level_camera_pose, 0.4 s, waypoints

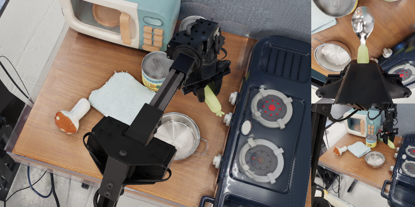R 95 772 374, 9 98 -19, 88 1 47, 21. Camera 864, 0 91 41, 100 0 0
R524693344509598481588501547021

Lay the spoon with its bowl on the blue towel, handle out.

R516690343516597481570502571000
